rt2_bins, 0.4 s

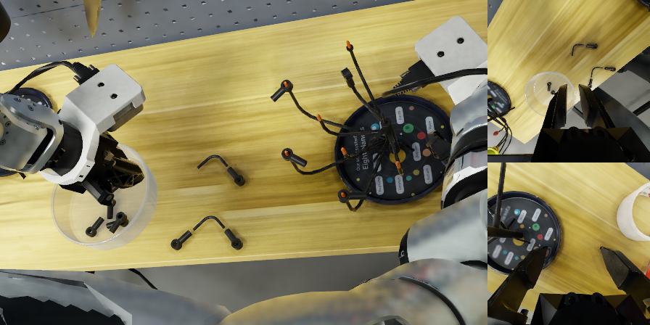R 332 -162 16, 42 24 -87, 59 -80 7, 82. L 240 169 91, 21 -12 -97, -59 -80 -3, 18. Camera -15 -215 697, 37 37 -85, 15 -93 -33

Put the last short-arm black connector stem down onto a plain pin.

0 128 128 128 128 128 128 0 120 146 119 153 165 147 200
